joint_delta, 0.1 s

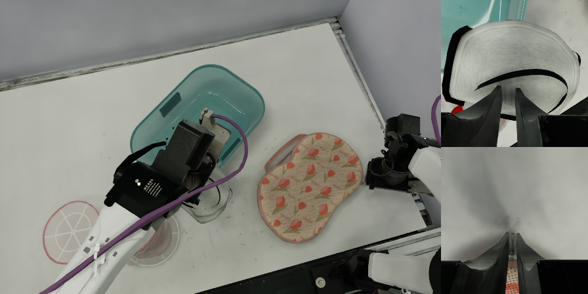R joints -27 90 47 -48 20 91, 202 -439 27, -16 -30 -94, -88 48 0, 9. L joints -46 103 96 -57 1 0, 284 20 177, 31 -30 -91, -71 -70 -1, 17. Camera 141 -3 792, 32 -8 -94, -25 -97 0

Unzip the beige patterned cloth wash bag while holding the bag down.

R521476483453468624491 L399420393548492483483
